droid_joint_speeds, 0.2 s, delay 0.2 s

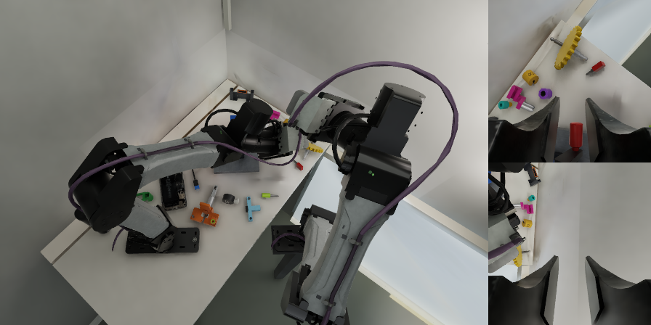R joints -24 39 76 -68 -45 -78, 184 -183 361, 84 40 -37, 52 -39 76, 30. L joints -52 81 49 -2 17 37, 225 -132 144, 26 -81 -53, -92 -5 -38, 29. Camera -192 -8 837, 47 -2 -88, -2 -100 1

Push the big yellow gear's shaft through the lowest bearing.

[0.00, 0.00, 0.00, -0.01, 0.00, 0.00, 0.65, -0.21, 0.34, 0.22, -0.04, -0.30, 0.53, 0.67]
